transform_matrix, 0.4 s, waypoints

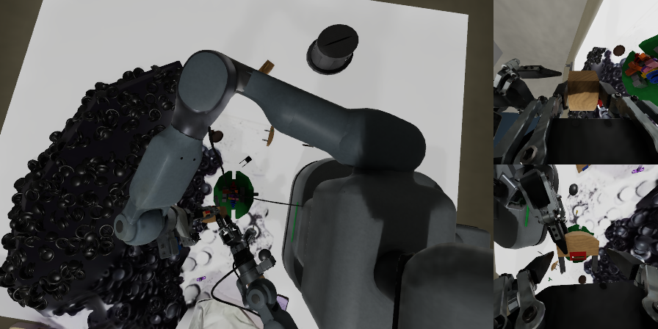R 366 8 360, -36 -4 -93, 84 43 -34, 99. L 328 -6 338, 61 -77 -20, -36 -4 -93, 47. Camera 246 -89 1187, 2 -12 -99, -99 -16 0
right matrix: -0.413 0.836 -0.360 0.366 0.903 0.428 -0.041 0.008 0.120 -0.342 -0.932 0.360; gripper: 0.099
left matrix: -0.709 -0.357 0.608 0.328 -0.640 -0.037 -0.767 -0.006 0.297 -0.933 -0.202 0.338; gripper: 0.047

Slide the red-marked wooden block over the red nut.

right matrix: -0.406 0.837 -0.367 0.351 0.906 0.422 -0.042 0.004 0.120 -0.349 -0.929 0.328; gripper: 0.100
left matrix: -0.708 -0.357 0.609 0.328 -0.640 -0.038 -0.767 -0.005 0.297 -0.933 -0.202 0.338; gripper: 0.004
